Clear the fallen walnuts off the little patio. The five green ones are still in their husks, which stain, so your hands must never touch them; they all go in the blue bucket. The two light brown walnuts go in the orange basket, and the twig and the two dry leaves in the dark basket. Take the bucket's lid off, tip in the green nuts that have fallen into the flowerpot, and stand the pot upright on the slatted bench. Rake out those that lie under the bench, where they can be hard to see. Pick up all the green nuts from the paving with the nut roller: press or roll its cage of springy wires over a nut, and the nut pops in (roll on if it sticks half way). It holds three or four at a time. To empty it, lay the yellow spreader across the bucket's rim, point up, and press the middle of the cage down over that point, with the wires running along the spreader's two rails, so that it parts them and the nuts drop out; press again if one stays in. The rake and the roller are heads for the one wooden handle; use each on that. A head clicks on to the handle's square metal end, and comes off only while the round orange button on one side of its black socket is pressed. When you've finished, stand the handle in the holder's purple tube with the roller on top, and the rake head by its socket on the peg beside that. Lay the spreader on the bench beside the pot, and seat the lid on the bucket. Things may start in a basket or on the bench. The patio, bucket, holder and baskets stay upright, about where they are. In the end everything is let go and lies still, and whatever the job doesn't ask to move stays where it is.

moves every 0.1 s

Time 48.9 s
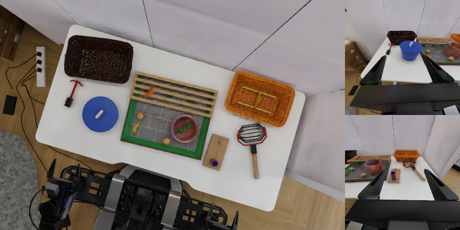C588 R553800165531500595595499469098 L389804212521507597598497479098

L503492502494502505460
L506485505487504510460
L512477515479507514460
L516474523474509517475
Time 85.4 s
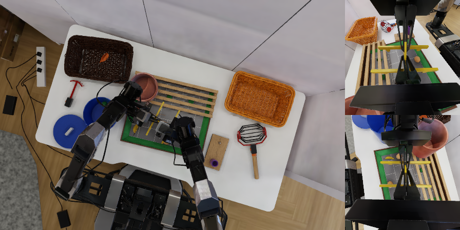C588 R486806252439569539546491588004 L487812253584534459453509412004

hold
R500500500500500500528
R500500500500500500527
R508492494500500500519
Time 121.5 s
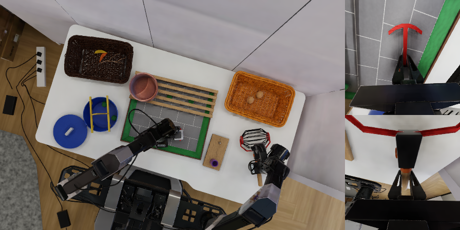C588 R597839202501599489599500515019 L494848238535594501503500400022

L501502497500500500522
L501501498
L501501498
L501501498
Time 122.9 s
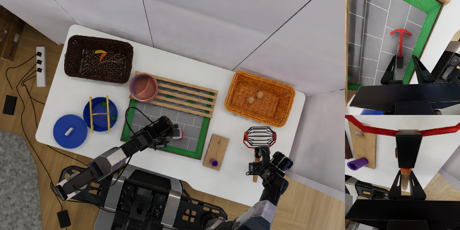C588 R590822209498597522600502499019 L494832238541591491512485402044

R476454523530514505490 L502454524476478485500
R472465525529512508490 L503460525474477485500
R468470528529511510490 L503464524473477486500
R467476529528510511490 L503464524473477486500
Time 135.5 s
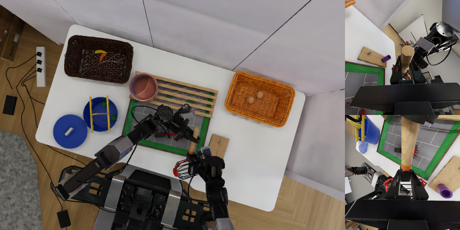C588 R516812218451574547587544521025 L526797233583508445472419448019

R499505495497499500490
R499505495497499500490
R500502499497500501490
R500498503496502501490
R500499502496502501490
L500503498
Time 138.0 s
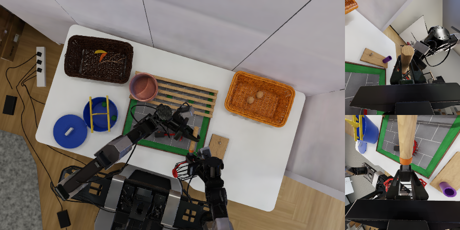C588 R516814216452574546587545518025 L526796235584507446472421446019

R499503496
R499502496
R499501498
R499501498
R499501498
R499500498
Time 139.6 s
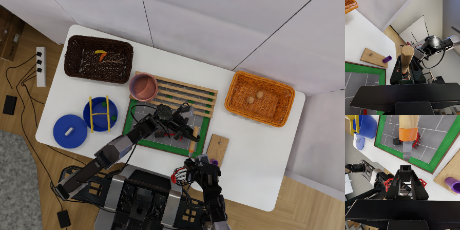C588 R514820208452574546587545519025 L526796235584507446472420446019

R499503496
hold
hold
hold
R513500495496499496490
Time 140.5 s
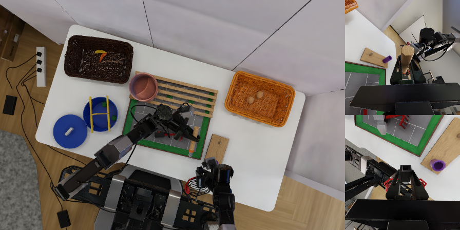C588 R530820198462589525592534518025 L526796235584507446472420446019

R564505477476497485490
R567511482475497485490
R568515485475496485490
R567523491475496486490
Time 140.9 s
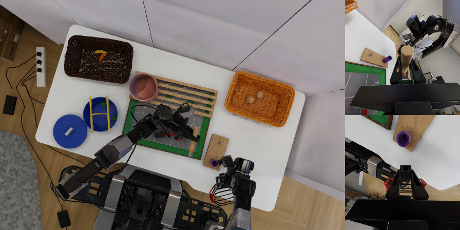C588 R556824191484598492597517517025 L526796235584507446472420446019

R565527495476496487490
R564532499477496487490
R563533501477496487490
R553536502480496490490
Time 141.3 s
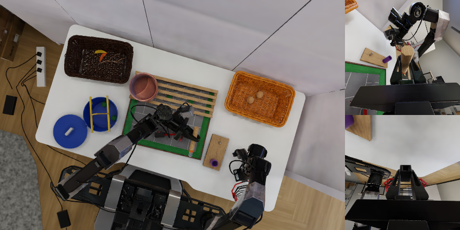C588 R581835191506593463598502521025 L526796235584507446472420446019

R543539501484497493490
R523536499491499497490
R508533498496500500490
R501524497
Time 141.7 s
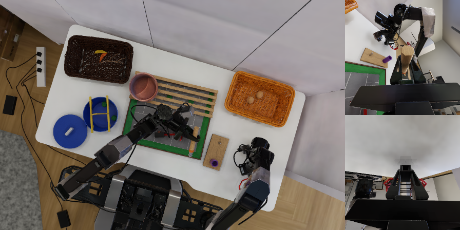C588 R590848192512589455597499523025 L526796235584507446472420446019

R500518496
R500511496498500501523
R500505496498500501523
R500502496498500501518
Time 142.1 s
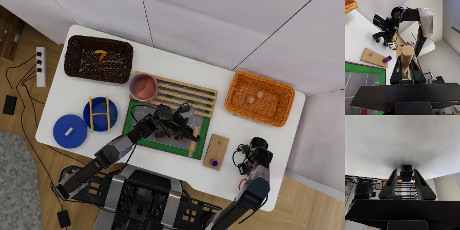C588 R590851192512588455597499523045 L526796235584507446472420446019

R500502497
R500502497
R500502497
R500502497
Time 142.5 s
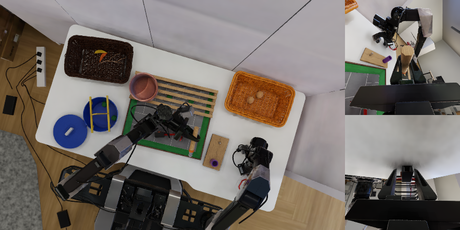C588 R590851192511588454597500523046 L526796235584507446472420446019

hold
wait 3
R499487503 L491496491
R499474506 L482493483499499500490
R491459510502503499500 L471485471498499500490
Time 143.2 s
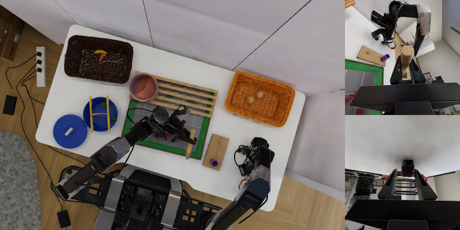C588 R589846191509586450598502522046 L521795231584507446472420447019

R482448512504506498500 L465483463498499501490
R461452508505514497500 L456483464494496502490
R447462504505521497500 L451483469490493503490
R437474507504524498500 L446489489483486505490
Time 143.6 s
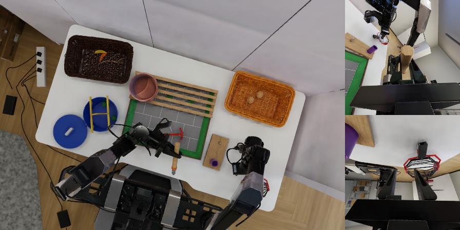C588 R574830194501589454600497496046 L505788218588504452479413455019

R435483514504527498500 L443493507477481508490
R435490521504528497500 L445500527474477509490
R437493525504528497500 L450502535473477508490
R437495528505528498500 L454504538473477508490
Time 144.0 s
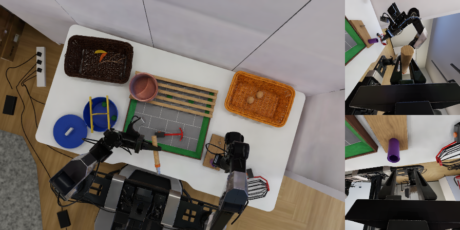C588 R549826201486591461588493453046 L485787228598502479499401487019

R436497528505528498500 L455504540474477509490
R437498528505528497500 L455502539474477509490
R437498528505527497500 L455502540473476509490
R438499529505527498500 L455502540473476508490
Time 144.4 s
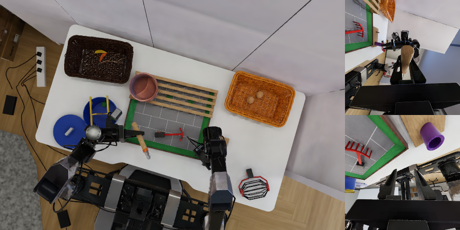C588 R525826212476594474558493419046 L468789243599512508510404528019

R439501529505526499500 L455501539473477508490
R442506533505526498500 L456501541473477508490
R443509536505527498500 L457499543473476508490
R452516538505523499500 L466503551474477508490
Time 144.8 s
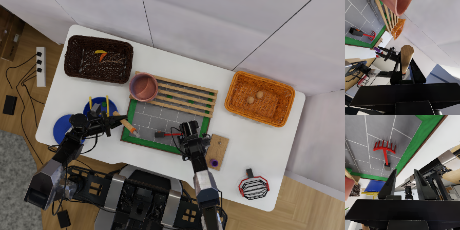C588 R504828226472596491520497402046 L452790258590532529506425565019

R462521538504518499500 L475507558476478508490
R475519530502512499500 L498513562483485506490
R482515522502508499500 L517520561488491504490
R490507511501504500500 L528522553493495502490
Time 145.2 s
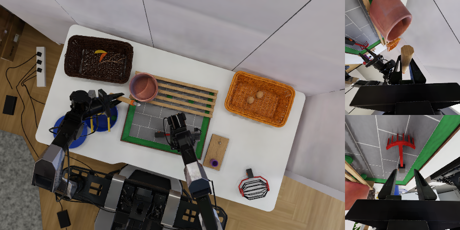C588 R496836236474596498503498400046 L451794281581545538496440580019

R494501503 L532521544496498501490
R497498501 L526516531
R498497500 L519511523499500501490
R497497500 L509507512
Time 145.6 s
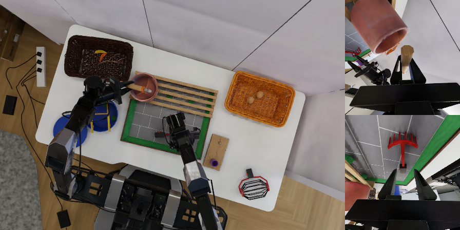C588 R496836237473596498503499400046 L459800293580547538496443582019

R498498500 L505502505
R498499500
R498499500 L501502500
R498499500
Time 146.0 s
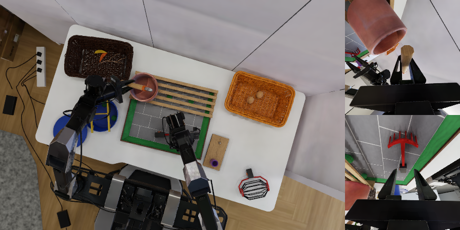C588 R495835237473596499503499400046 L460800293580547538496443582019

L501502500
hold
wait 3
R498511502
R495522504
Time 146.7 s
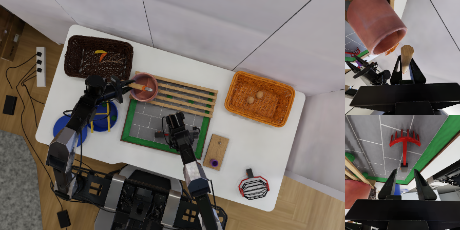C588 R494836238472596500503501400046 L460800293580547538495443582019

R495529502
R495531500
R497526499
R497521499
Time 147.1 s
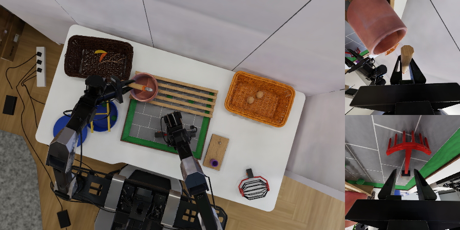C588 R492846239473596500503501400046 L460800293580547538495443582019

R499512499500499500460
R500506499500499500460
R500502500500500500469
R500501500500500500489
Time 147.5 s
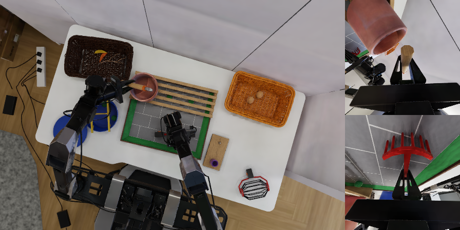C588 R492848239472596500503500400008 L460800293580547538495443582019

R500501500500499500494
R500501500500500500494
R500486500500500500494
R500472500
R500466501
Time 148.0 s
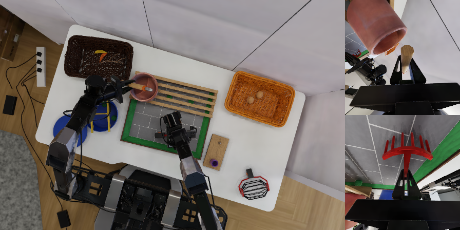C588 R492843237473596497503498400008 L460800293580547538495443582019

R499465503
R500478503
R500490503
R500498501
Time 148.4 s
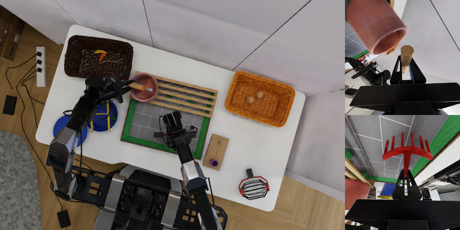C588 R492836238472596499503500400008 L460800293580547538495443582019

hold
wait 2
R501490504508499497494 L499502497499501501490
R502480509515498495494 L498504493498502502490
R500463512525497492494 L499503494498502502490
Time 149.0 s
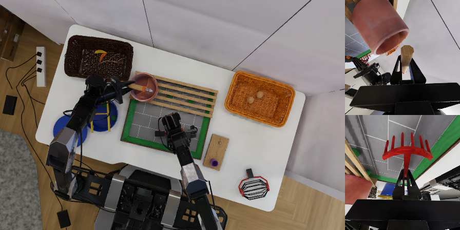C588 R493833241478597512504513401008 L460802292579550536497444583019

R499453516531496491494 L499501497
R498449514533495491494
R500452514532496491494
R500453513532496491494
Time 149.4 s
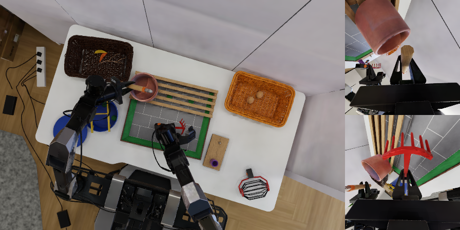C588 R494815249490584553515554417008 L459802292579550536498445583019

R500453513532496491494
R500453513532496491494
R500454513532496491494
R501457513531497491494
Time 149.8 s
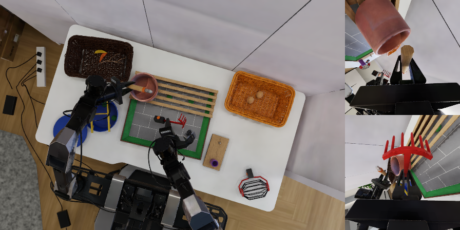C588 R494796256495554584529581450008 L460802292579550535498445583019

R501459512529497492494
R501469508522498494494
R501478505515499496494
R500489502507500499494
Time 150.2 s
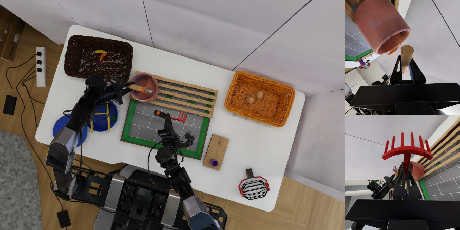C588 R494786260496530595538589474008 L460801292579550535498445583019

R500494500
R500497499
R500497499
R500498499
R500498499
R500497499
R500498499
R500498499
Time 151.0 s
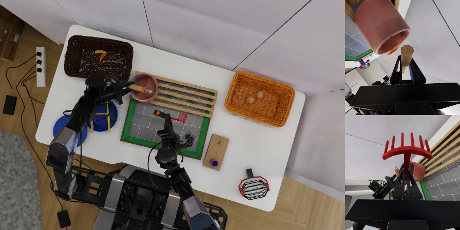C588 R494785260496529596537589475008 L460801292579550535498445583019

hold
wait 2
R501496510
R502493521500499500494
R504487534
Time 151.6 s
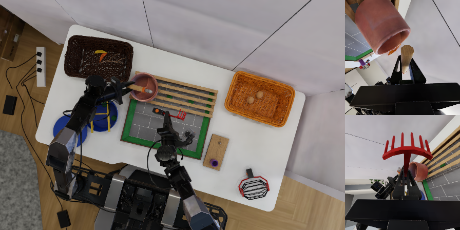C588 R493782264495528596537590476008 L460801292579550535498445583019

R508490542499499500494
R506491541
R506491537
R499498525
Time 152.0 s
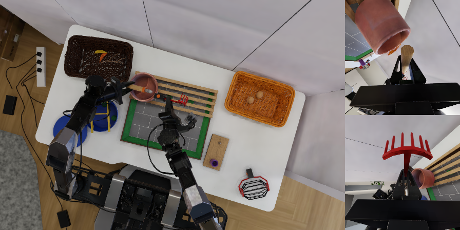C588 R495777277494528596537590476008 L460801292579550535498445583019

R494504515
R494507507
R497505503
R499502501
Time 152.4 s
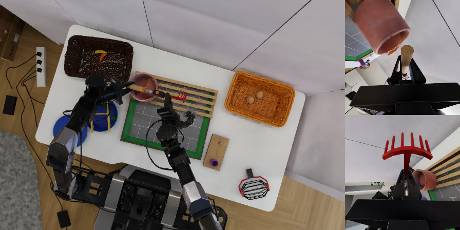C588 R494779280494529596537590475008 L460801292579550535498445583019

R500502501
R500502501
R500502501
hold
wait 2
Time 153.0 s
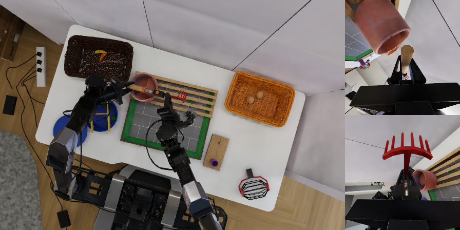C588 R494779280494529596537590475008 L460801292579550535498445583019

hold
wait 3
R498502501
R497503501
R495504501
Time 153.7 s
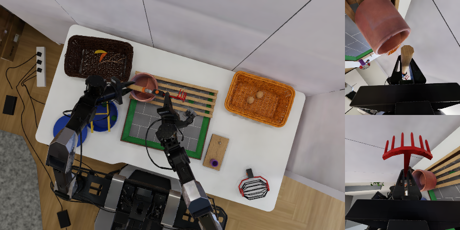C588 R493780280494529595537589475008 L460801292579550535498445583019

R493504501
R490503502
R489504503
R488505503501499499494
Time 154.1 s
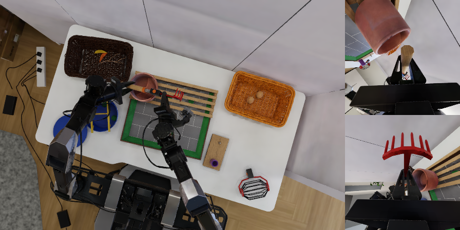C588 R490781281494529596538589475008 L460801292579550535498445583019

R488506503502499499494
R488507503499500500494
R487508503496501501494
R487507504499500500494 L502500499
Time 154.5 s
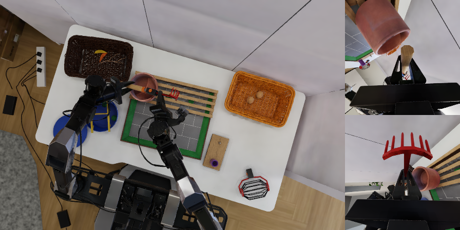C588 R486783282495530595538589474008 L459802292579550536498445583019

R488506504503498499494
R489506503503499502494
R491505502501501504494 L502500499
R494504502499499502494 L502500499
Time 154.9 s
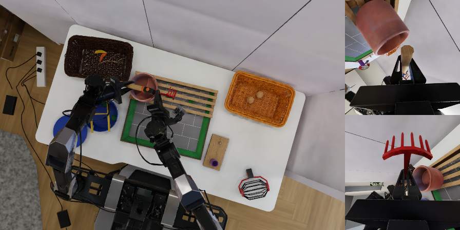C588 R484784283495528596536590476008 L459802292578551536497445583019

R495503502498496500494 L503500498
R495502501498496498494 L503500497
R495501500498498496494 L503500498
R495502500500501497494 L503500498
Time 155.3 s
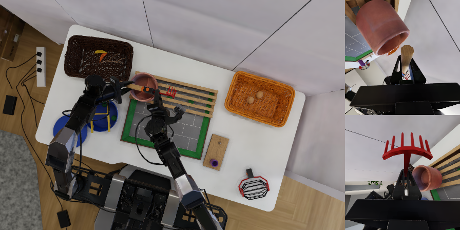C588 R484784284494530595539588474008 L459802292578550536497445583019

R494503499501503498494 L502500498
R494504499502502501494 L502500498
R495505499502501503494 L502500498
R496502499501498503494 L502500498
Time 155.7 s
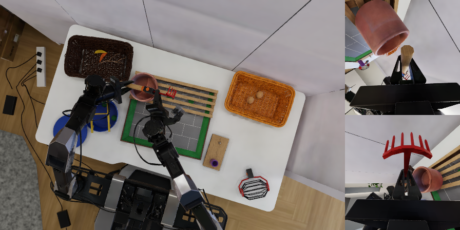C588 R484784284498528596538589475008 L459802292578550536497444583019

R498500499499496502494 L502499498
R500498499499496501494 L502499499
R502497498
R504496497
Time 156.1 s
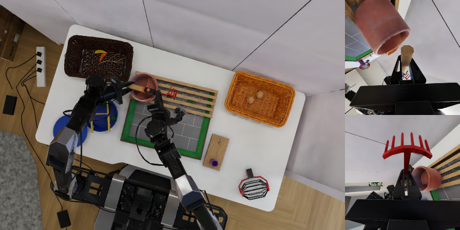C588 R485784283496529595538589474008 L460802292579550535498445583019

R505495497
R506494498 L497500502
R507494498 L497500503
R506495499 L496500503
